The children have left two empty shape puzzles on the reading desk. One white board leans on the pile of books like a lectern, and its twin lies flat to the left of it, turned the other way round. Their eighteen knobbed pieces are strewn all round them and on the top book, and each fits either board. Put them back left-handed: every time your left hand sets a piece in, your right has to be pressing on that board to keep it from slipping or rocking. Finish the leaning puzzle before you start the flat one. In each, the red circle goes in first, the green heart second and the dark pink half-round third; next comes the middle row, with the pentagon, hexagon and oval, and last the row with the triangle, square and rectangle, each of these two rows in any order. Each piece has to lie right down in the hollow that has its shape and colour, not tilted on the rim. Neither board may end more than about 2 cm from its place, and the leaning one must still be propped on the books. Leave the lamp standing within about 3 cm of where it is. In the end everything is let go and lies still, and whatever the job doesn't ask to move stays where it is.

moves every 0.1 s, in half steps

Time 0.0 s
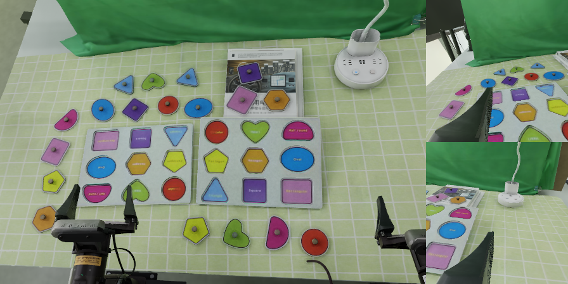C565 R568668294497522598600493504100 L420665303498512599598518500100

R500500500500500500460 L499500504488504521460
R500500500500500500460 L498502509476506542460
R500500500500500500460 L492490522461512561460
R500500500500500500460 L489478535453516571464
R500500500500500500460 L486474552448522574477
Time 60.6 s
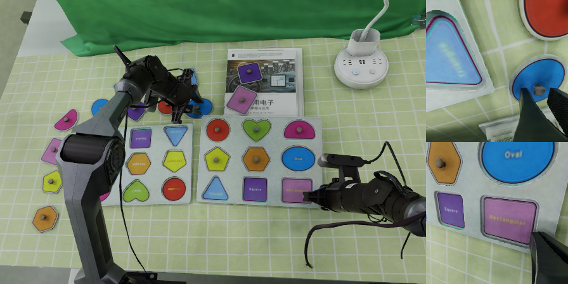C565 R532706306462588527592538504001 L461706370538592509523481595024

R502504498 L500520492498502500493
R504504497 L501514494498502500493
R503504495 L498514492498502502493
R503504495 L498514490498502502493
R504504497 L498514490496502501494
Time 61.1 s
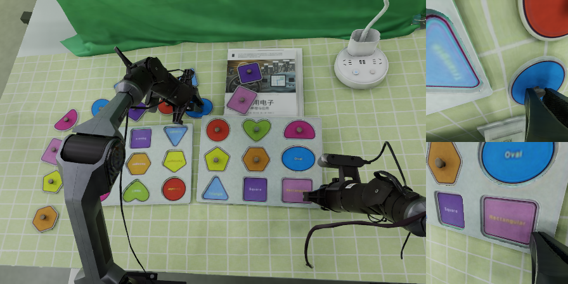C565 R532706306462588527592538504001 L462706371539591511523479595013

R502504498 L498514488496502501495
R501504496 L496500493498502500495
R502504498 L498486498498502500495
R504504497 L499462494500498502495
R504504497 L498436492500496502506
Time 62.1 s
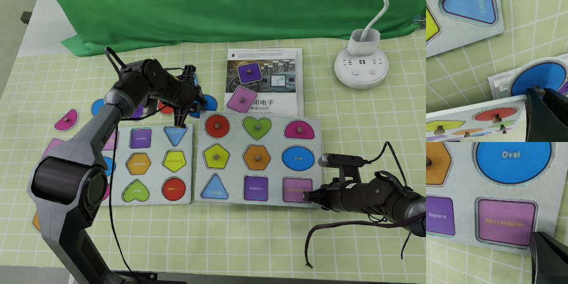C565 R532705306462588527592538504001 L469684358539589523520468593012

R501506496 L609396404527504484500
R501506496 L632422398519510482500
R501508496 L646442393512514481500
R501508494 L656470393507518482500
R501508496 L664490391503520483500
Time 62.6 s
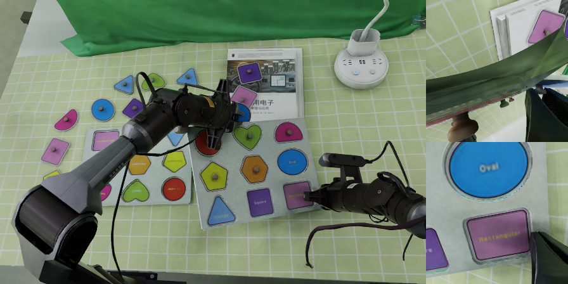C565 R532704305461588528592539505001 L492674342547582532524453585013

R501516496 L663522399496522489500
R502518498 L669554396486522493500
R500514502 L657582411483522497500
R498506498 L628586458490516500506
R498504498 L585572495496508499500
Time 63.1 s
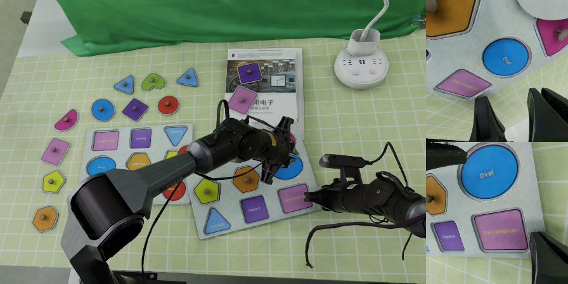C565 R533706305462589527592538503001 L521690325550585516538461584007

R498506498 L500500500500500500500
R498506498 L500500500500500500506
R498506498 L501488504
R498506498 L508496509
R498506498 L506490509504500497506
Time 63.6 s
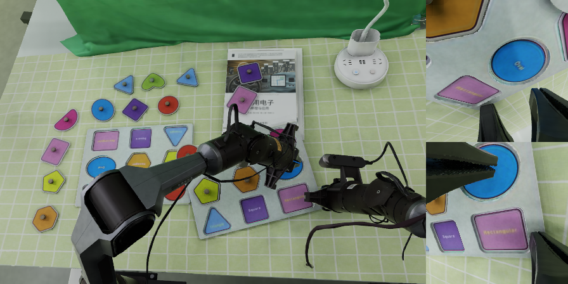C565 R533706305462589527592538504001 L521694324549586514539464585002

R498506498 L506484511
R498506498 L506484511
R498506498 L506484511504498497506
R498506498 L506486509
R498506498 L504488507
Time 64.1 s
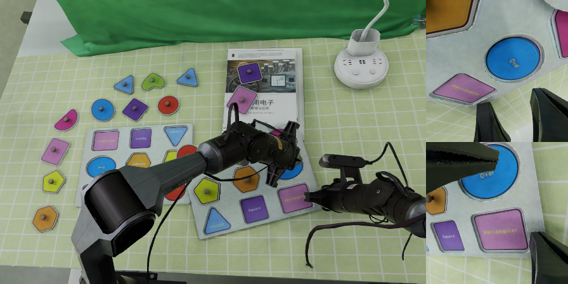C565 R533706305462589527592538504001 L522693324550585515539463584000

R498504498 L501494504
R498506498 L500496502
R498506498
R498504498
R498504498
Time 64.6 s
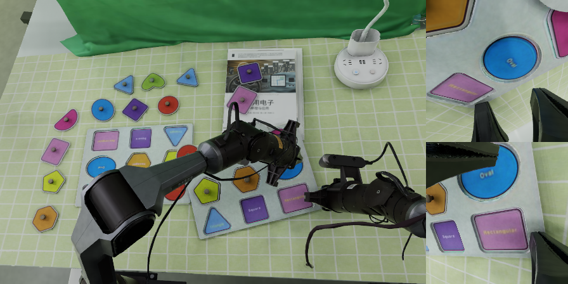C565 R533706305462589527592538504001 L522693325550585516538462584000

R498506498
R498504498 L500484498
R498504498 L500468498
R498506498 L500442498
R498504498 L500422498
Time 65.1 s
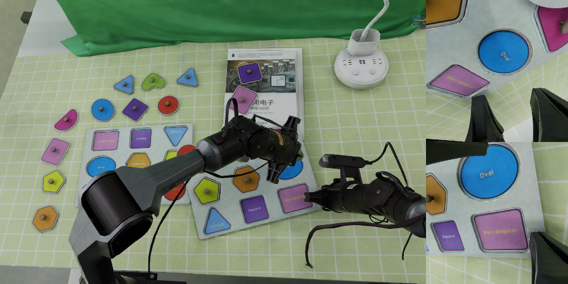C565 R533706305462589527592538504001 L523687325550585516538462584000

R498504498 L472428485517534515500
R498504498 L445446470535568534500
R498504498 L419468455550592543500
R498504498 L409480445552600547500
R498504498 L397494435548600545500
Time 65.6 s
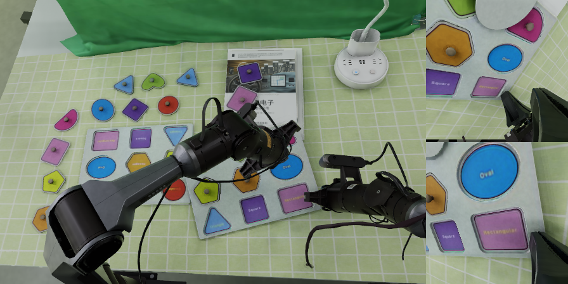C565 R533706305462589527592538504001 L511676319539590517578457546000

R498504498 L392500432544602546500
R498504498 L388502429542604547500
R498504498 L385504427540604547500
R498504498 L383506426540606545500
R498504498 L381508424537606543500
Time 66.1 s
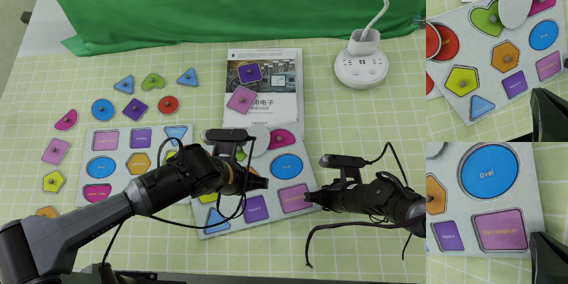C565 R533706305462589527592538504001 L488675304525594521594482471000

R498504498 L389510425535594534500
R498504498 L399512425533580522500
R498504498 L416524438523550512500
R498504498 L433534450513528503500
R498504498 L462526473504512499500
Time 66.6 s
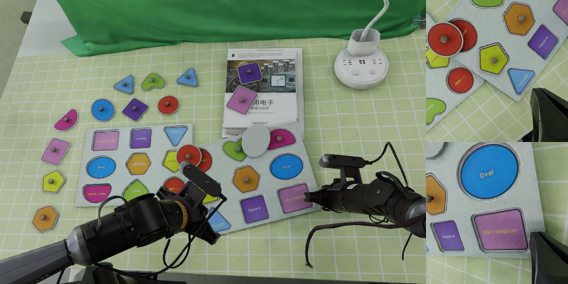C565 R533706305462589527592538504001 L469678291524593527575500433000

R498504498 L485514487502506500500
R498504498 L499506496
R498504498 L502506498
R498504498 L500506498
R498504498 L500506498
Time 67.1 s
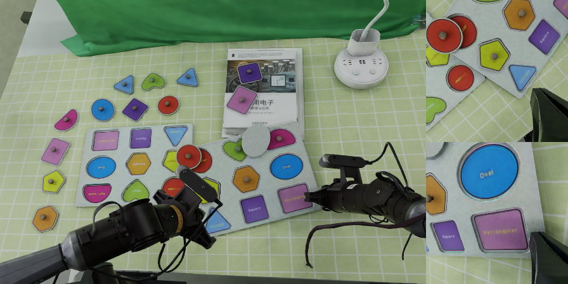C565 R533706305462589527592538504001 L468679290524593527573501432000

R498504498 L500504498
R498504498
R498504498
R498504498
R498504498 L501512494496510509500
R498504498 L502522487493520518500
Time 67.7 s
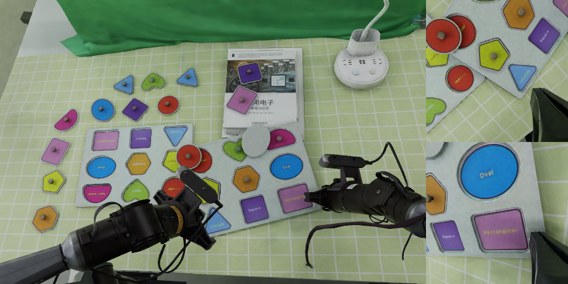C565 R533706305462589527592538504001 L468680290524593527571502430000

R498504498 L507552472486548531500
R498504498 L510576457479568539500
R498504498 L512600447474578542500
R498506498 L513614442472580542500
R498504498 L509606455478556531500
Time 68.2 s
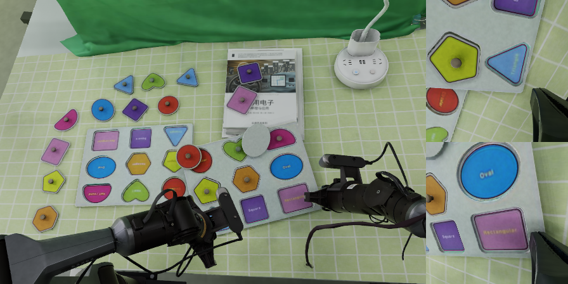C565 R533706305462589527592538504001 L470697282505600507530505405000

R498504498 L506592470484532520500
R498504498 L501560485491510508500
R498504498 L500540492495502503500
R498504498 L500522498
R498504498 L496516501
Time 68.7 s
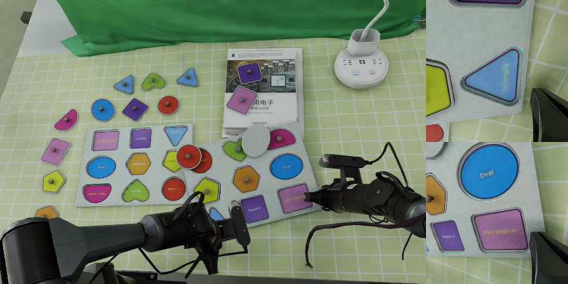C565 R533706305462589527592538504001 L471707280501600502521502402000

R498504498 L493512506
R498504498 L492510510496498503500
R498504498 L492508512497498505500
R498504498 L492506512
R498504498 L491504514496502503500
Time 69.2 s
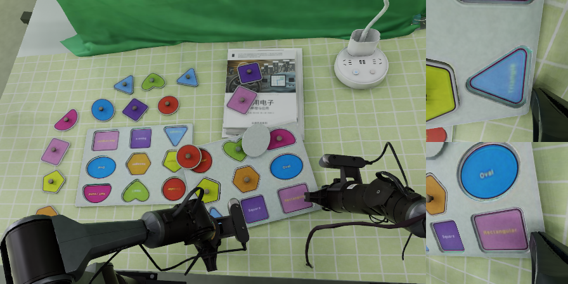C565 R533706305462589527592538504001 L470708281500600502520502402000

R498504498 L491502518
R498504498 L494502520496506503500
R498504498 L494502522498506502500
R498504498 L493502524498506502500
R497504496 L493502524498506502500
